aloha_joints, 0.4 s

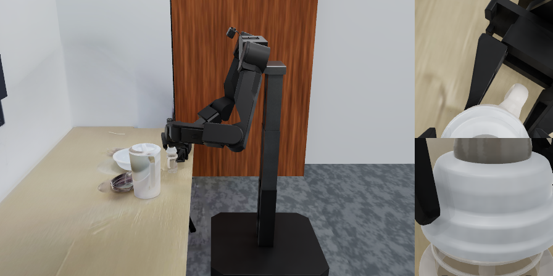R joints -20 -3 38 -44 11 37 -33, 491 150 62, 27 96 -5, 96 -27 0, 39. L joints 16 -29 -22 85 34 -58 -53, 495 151 128, 17 -59 -79, -96 -28 0, 49. Torso joints 20. Base. Camera 300 1982 846, 1 -94 -34, -100 -1 0
[0.281, -0.513, -0.378, 1.482, 0.587, -1.010, -0.930, 0.49, -0.353, -0.051, 0.670, -0.771, 0.195, 0.643, -0.567, 0.39, 0.020, 0.000, 0.000, 0.000]

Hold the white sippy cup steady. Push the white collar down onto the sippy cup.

[0.275, -0.508, -0.377, 1.471, 0.560, -1.013, -0.906, 0.36, -0.353, -0.051, 0.670, -0.771, 0.195, 0.643, -0.567, 0.28, 0.020, 0.000, 0.000, 0.000]
